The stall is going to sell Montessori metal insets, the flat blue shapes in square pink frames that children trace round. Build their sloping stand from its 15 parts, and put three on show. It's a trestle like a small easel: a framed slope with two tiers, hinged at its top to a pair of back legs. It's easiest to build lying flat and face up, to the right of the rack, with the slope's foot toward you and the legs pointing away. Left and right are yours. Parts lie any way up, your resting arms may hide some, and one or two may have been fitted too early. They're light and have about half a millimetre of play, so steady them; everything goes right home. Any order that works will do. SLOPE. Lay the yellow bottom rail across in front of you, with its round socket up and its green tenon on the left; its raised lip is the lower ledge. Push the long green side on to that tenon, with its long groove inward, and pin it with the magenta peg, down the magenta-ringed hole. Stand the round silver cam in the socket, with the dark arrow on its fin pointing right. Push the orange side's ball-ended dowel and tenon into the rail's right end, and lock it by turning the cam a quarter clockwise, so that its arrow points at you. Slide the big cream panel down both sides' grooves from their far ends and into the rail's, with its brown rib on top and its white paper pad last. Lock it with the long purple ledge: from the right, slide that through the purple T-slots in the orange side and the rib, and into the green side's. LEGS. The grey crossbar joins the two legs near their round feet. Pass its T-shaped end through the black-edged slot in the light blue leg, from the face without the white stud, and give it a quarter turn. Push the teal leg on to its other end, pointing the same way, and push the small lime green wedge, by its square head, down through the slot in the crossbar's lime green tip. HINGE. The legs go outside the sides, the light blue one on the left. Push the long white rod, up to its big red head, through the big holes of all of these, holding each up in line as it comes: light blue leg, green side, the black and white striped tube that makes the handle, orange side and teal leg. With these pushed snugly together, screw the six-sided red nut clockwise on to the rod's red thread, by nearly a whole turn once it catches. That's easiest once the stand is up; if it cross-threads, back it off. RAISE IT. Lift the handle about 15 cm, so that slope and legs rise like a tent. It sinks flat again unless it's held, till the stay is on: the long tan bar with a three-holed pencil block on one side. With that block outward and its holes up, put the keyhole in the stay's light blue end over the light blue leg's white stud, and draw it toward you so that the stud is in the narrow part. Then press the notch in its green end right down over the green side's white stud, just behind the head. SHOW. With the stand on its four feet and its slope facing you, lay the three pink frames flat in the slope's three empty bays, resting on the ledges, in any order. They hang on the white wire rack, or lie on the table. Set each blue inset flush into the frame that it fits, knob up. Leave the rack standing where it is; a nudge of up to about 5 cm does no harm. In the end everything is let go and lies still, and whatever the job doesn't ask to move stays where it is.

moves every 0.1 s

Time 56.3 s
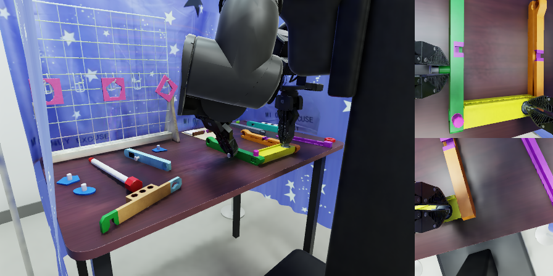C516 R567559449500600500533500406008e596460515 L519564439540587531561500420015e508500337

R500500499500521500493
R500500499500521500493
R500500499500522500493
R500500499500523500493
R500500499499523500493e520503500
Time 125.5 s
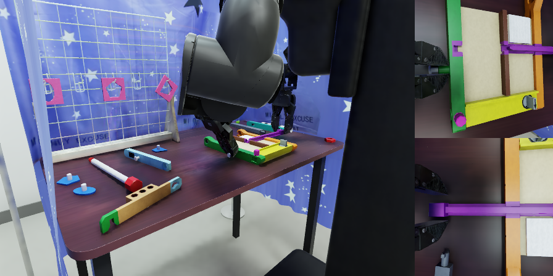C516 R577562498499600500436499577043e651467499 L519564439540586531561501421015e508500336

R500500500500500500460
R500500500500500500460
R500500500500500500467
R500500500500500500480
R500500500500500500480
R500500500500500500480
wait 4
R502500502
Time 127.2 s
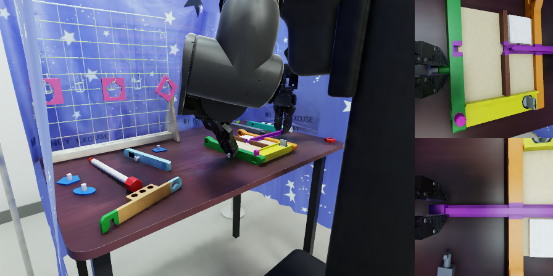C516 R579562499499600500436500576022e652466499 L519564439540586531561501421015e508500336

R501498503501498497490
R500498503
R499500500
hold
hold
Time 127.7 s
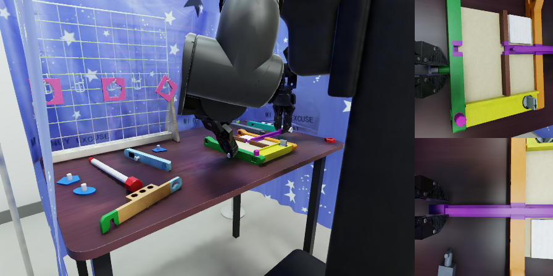C516 R579562500501600500434501575022e651467500 L519564439540586531561501421015e508500336

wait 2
R498500498
R496500497
R494500494
R492500493
R492499493
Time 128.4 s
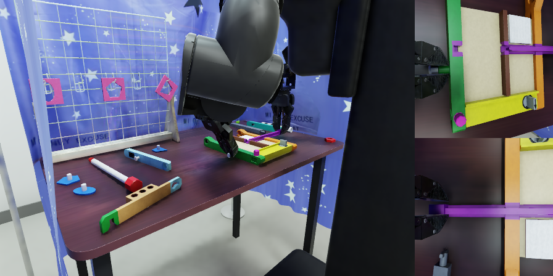C516 R577562498502600501435501576022e649469500 L519564439540586531561501421015e508500336

R492499493
R491499492
R490500491
R492500492
R493499494
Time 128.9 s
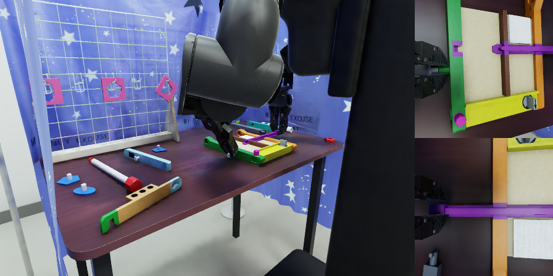C516 R573562495502600501435500576022e645472501 L519564439540586531561501421015e508500336

R496499496
R498500498
hold
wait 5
R493500494
R487500489
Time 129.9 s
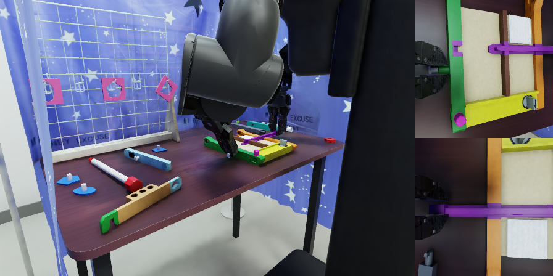C516 R571562493501600501434501576022e642474501 L519564439540586531561501421015e508500336

R481500483
R478500481501500499490
R480500483
R485500487
R489500491
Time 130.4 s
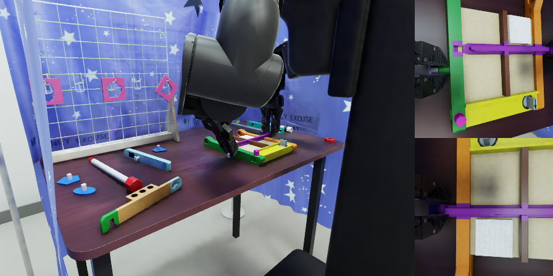C516 R562562485502600501434500576022e629480502 L519564439540586531561501421015e508500336

R490500492e488509497
R492500494e492509495
R495501494
R497501496
R499501498
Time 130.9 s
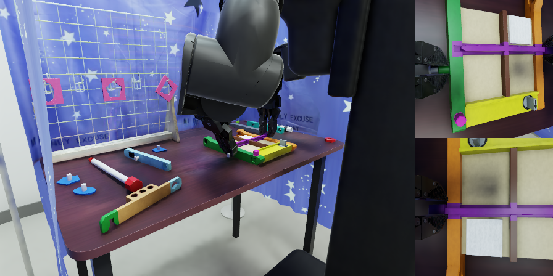C516 R559562483502600502435500576022e625483501 L518564439540586531561501421015e508500336

hold
hold
R500500499500500500514 L501500500500500500515
R500500499500500500514 L501500500500500500515
R500501499500500500512 L501500500500500500513
R499500498500499500506 L500500501500500500506
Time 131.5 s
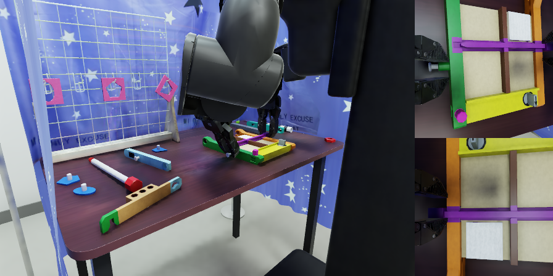C516 R559562483502600502435500576033e625484501 L519564439540586531561500421027e508500336

hold
hold
hold
hold
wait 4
R499490499499500500514 L498499503500496500472
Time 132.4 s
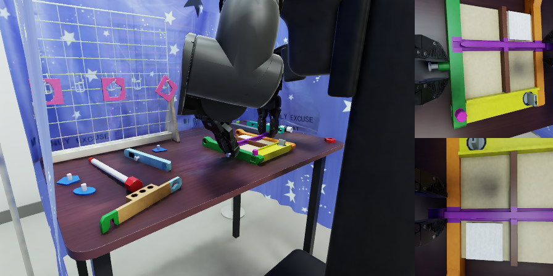C516 R559562482503600502434501575036e625483501 L519564439540586531561500421024e508500336

R499481499499500500514 L496499505500493500472
R496482508500496501510 L498499503500495500481
R495488518501492501500 L497500501500498501487
R490493544501479501500 L497501500500499501487
R484497565500466500500 L497501500500499501487
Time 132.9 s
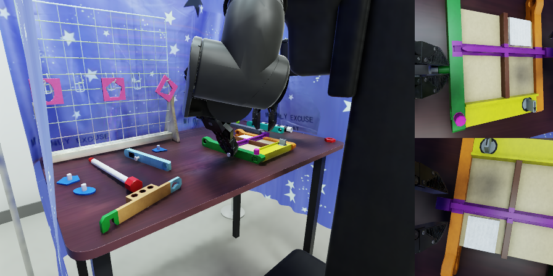C516 R555557489502600500418502558047e630478503 L519564440538586533565500424015e510500336

R482498579502465500500e517460520 L497501500
R484495572502470501500e506464519 L497501500
R483494573502470502500e496470517 L497500500
R487494564502475501500 L497500500
R487496564503475500500 L498500500
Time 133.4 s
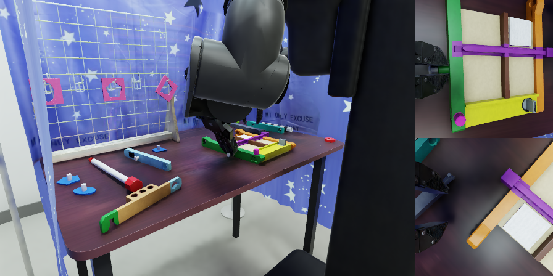C516 R547556518500600500400500505047e629466511 L518564440538586533565501424015e510500336

R488496555502477500500
R487498559503476500500
R490498552502477500500
R489499556502476499500
R493500540502485499500
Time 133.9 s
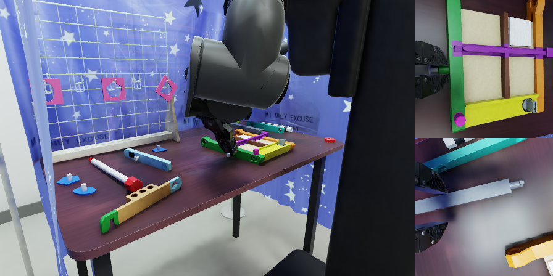C516 R540557542499600501408499461047e609461515 L518564440538586533565501424015e510500336

R490501541503485500500e447484502
R495502532501486500500e451485499
R501504526502493497500
R501515519502495499500
R502512511501497499500
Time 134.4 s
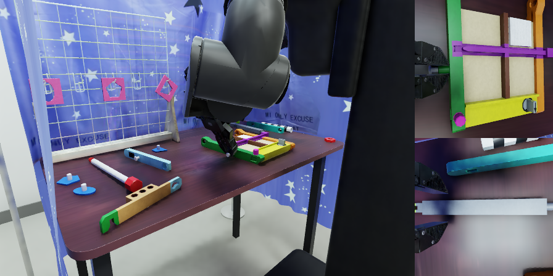C516 R537562552498600501417499444047e589458514 L518564440538586533565501424015e510500336

R503502507
R503499506
R503499505
R503499505
R503499505
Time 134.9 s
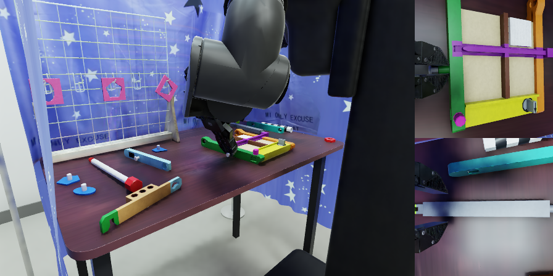C516 R537562553498600502417499444047e587458513 L518564440537586533566501424015e510500336

R503500503
R502500502
hold
hold
hold
L500500499500503500490
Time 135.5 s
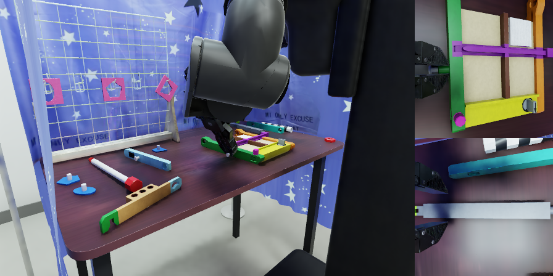C516 R538562554498600502417500444047e587458513 L518564440538586533565501424015e510500336

L500500497500506500490
L499501496500507500490
L499501495499507500490
L500501497499505499490
hold
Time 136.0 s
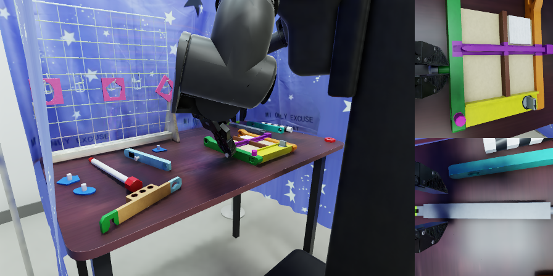C516 R538562554498600502417500445047e587458513 L517564439540586530558501419015e506500337

L502501498
L502500498
L502500498
L502500499
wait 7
L500500500500500500515
L500500500500500500515
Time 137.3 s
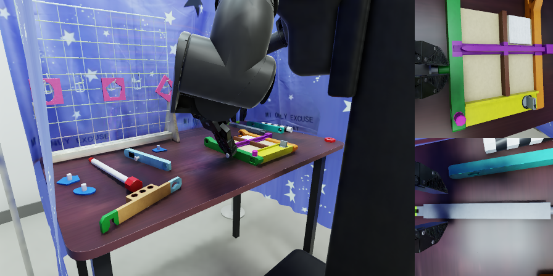C516 R538562554498600502417500445047e587458513 L518564438541586529557500418020e506500337

L499500500500499501513
L499500500500499501506
L499501500
hold
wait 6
L496492498500500500510
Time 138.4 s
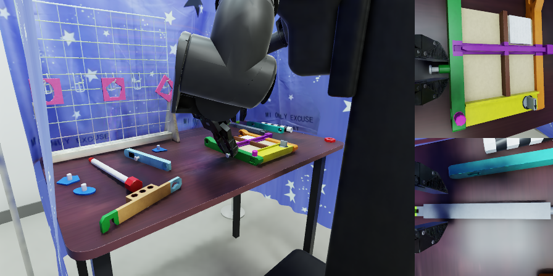C516 R538562554498600502417500445047e587458513 L518564438541587529558500418030e506499336

R499499500 L493485495500500500510
L491477495501501501507
L491473495501502502500
L479477495504509510500
L467484494507515518500
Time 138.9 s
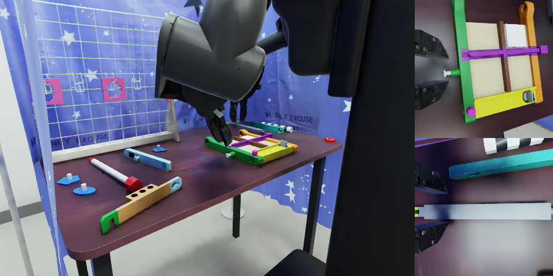C516 R538562554499600502417500445047e587458513 L510553436535589530550509414037e499494333

L452492491508523527500
L443498489508528532500
L434500486504533536500
L430502484501535539500
L430501486498534539500e460456500
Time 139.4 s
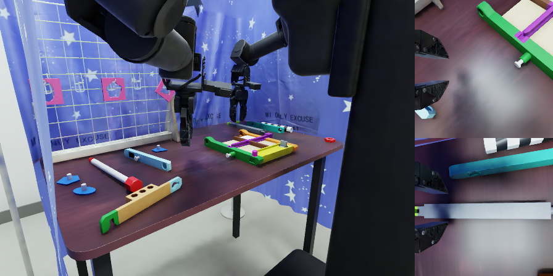C516 R538562554498600502417500445047e587458513 L478552432492594532483531406037e477474327

L434501485494533537500e469462504
L445501488492527531500
L453501489491521526500
L472507494494514516500
L485512497497507508500
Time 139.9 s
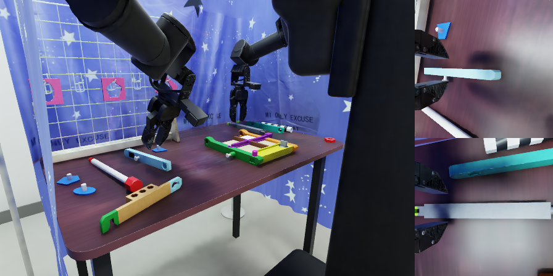C516 R538562554498600502417500445047e587458513 L455553427462587531440502420037e468463330

L495509498499502503500
L500504499
hold
hold
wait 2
Le490489506
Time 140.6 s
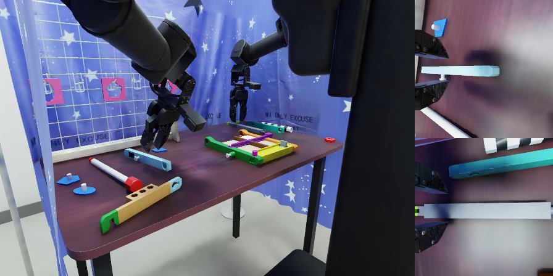C516 R538562554498600502417500445047e587458513 L455555427461587531439501421037e467464330

Le480479512
Le477475516
Le479477517
L493496499e482477516
L486493498e483475515
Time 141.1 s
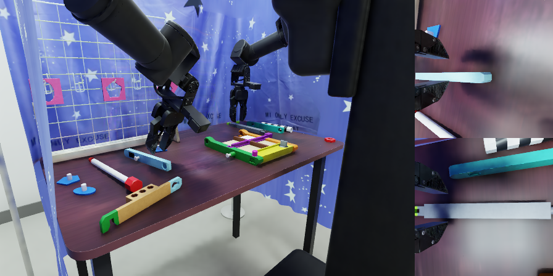C516 R538562554498600502417500445047e587458513 L458557428463588532437501423037e461458336

L484493497501497502500e482474515
L486494497500497502500e482473518
L485494496500497502500e480470521
L484494495500497502500e477465525
L483494493500496502500e479466523
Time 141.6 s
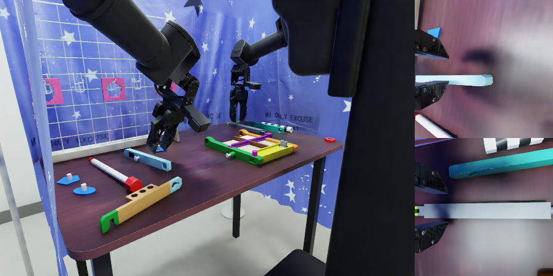C516 R538562554498600502417500445047e587458513 L459557429464588532436502424037e458456338

L482494492500496502500e480467521
L481494491500495502500e482468519
L480493490500495503500e483469517
L486496492500497502500e485474516
L489497493e487478515
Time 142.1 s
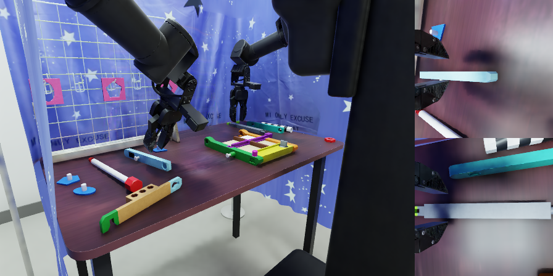C516 R538562554498600502417500445047e587458513 L457555428463587532437502422037e456453340

L491498494e488480514
L492498494e490483513
L493499494e491485511
L494499494e492486510
L494499495e493488509
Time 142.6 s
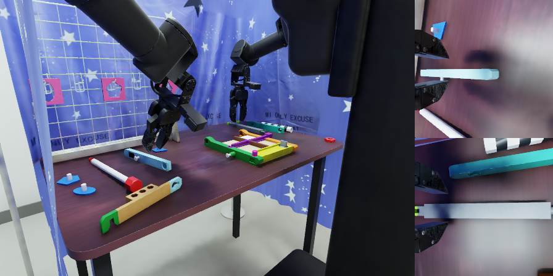C516 R538562554498600502417500445047e587458513 L456555428462587532438502422037e455450342

L495499496
L495499496
L497500496e496494505
L499501497e496495506
hold
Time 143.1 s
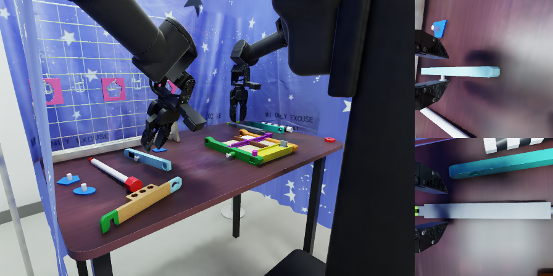C516 R538562554498600502417500445047e587458513 L455555427462587532438501422037e454449343

L498500498
L499500498
L499500498
L500501498
hold
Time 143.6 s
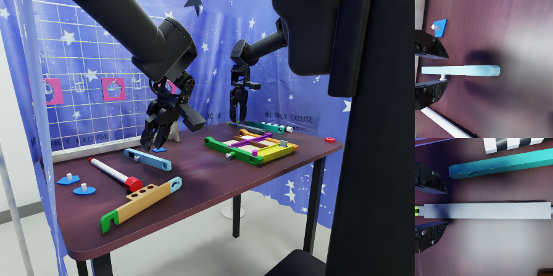C516 R538562554498600502417500445047e587458513 L455555427461587531438501421037e454448343

hold
hold
hold
R500496500
R500492500
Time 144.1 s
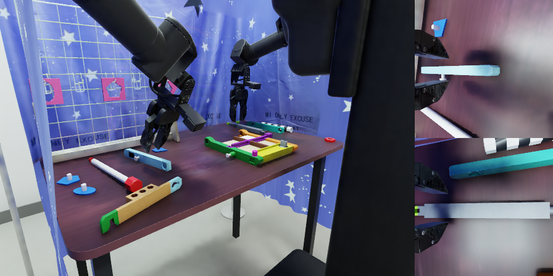C516 R538561554499600502417500445047e587457513 L455555427461587531438501421037e454448343

R500494501
R500498501
hold
hold
Re499488503
Re494475505
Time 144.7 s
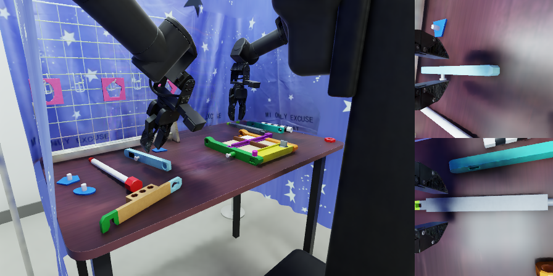C516 R536560552496600500416497445047e587455514 L455555427461587531438501421037e454448343

R508500507503498497500e487468503
R505499506503499498500e481467499
R495493508e474464495
R497491512503501502500e470466492
R499491515503502502500e478475493
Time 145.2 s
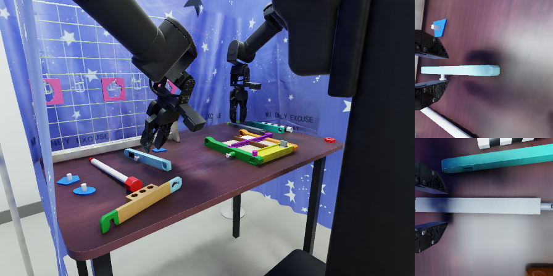C516 R538562550500600499418500443047e580445513 L455555427461587531438501421037e454448343

R500490518504502501500
R499490518504502502500
R493492511502503504500
R492492510501503504500
R493492510501503504500
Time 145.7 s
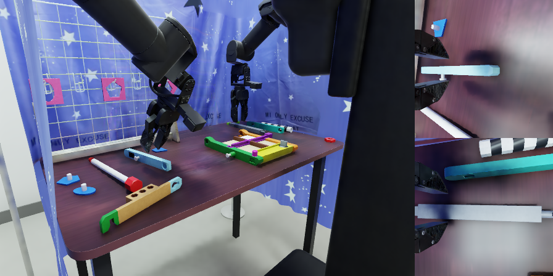C516 R539561552502600502418502443047e577443512 L455555427461587531438501421037e454448343

R492492510501503504500
R495494507501502503500
R496497504
R498498501
R499499502
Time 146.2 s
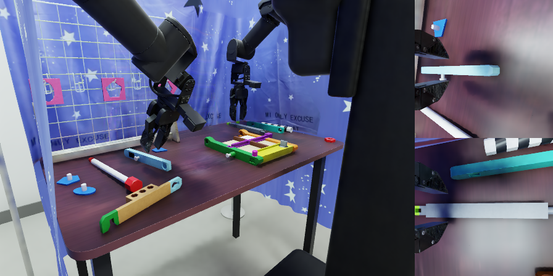C516 R538560554499600502417500444047e577441512 L455555427461587531438501421037e454448343

hold
hold
hold
hold
R500507499 L498504501
R500513499 L496509503
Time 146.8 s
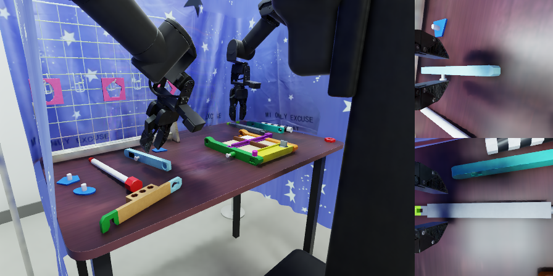C516 R537561554498600503417500445047e576443512 L454556428461587532438501421037e453449345

R501520499 L492518505
R501524500 L490524507
R502517499 L490523506
R502507499 L492519504
L496511501
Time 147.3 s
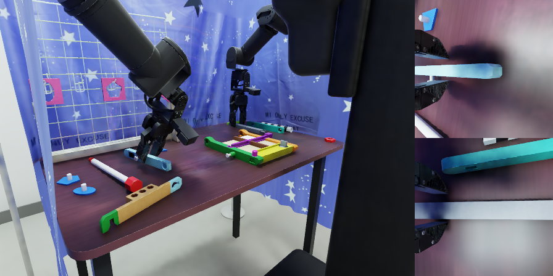C516 R538568554498600502417500445047e575451510 L449565431461587532438501421037e451452352

L499504499
hold
hold
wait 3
R500500500500499500460 L500500500500500500463
R500500500500499500460 L500500500500500500463
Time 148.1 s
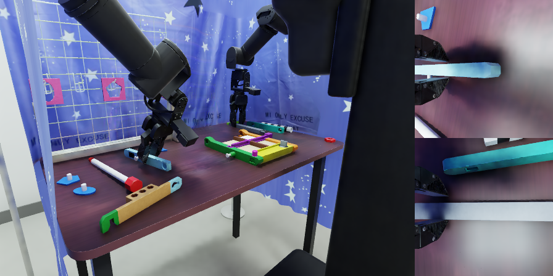C516 R538568554498600503417500444032e575450510 L449566431461587531438501421022e451452353

R500500500500500500462 L500500500500500500473
R500500500500500500476 L500500500500500500486
R500500500500500500475 L500500500500500500486
R500500500500500500475 L500500500500500500485
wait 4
R500487500
R500473500
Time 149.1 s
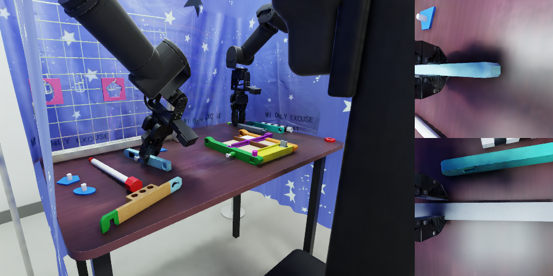C516 R539566553499600502417501444026e576446511 L449566431461587531438501421016e451452353

R497450503
R495436502501501501490
R493437496505510505490
R494462494504510505490e534455508
R498463484504513506490e542457504
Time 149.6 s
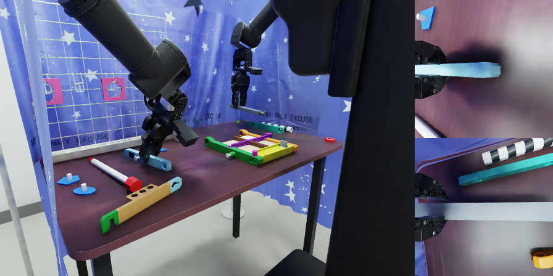C516 R538543552497600508411501454026e588422515 L449566431461587531438501421016e451452352

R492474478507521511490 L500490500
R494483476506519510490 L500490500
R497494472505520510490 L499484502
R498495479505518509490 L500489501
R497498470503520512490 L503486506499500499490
